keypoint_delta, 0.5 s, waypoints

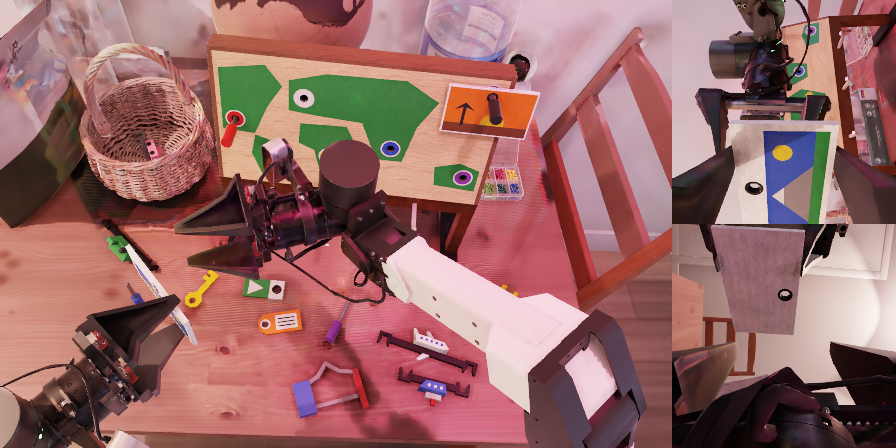R -137 539 298, -96 -1 -29, 4 -100 -7, 81. L -152 563 226, 68 1 73, -3 100 2, 67. Camera 849, 3 85 52, 100 -3 0

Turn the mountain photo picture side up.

R594403452486486588495481563 L532505507439578471459672517
